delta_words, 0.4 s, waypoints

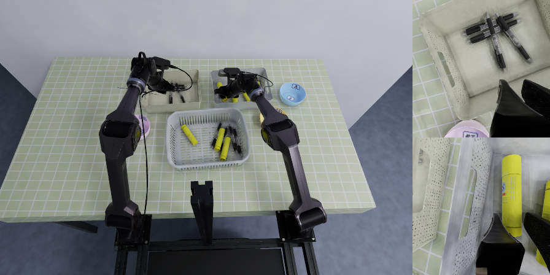R 70 866 704, -32 87 37, 94 24 24, 35. L -199 765 654, 5 94 34, 94 6 -33, 23. Camera 894, -2 87 48, 100 2 0

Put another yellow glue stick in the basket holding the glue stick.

R left 20 up 77 near 43 tipnear 1 ccw 5 tipright 5 open 1 L right 0 open 1
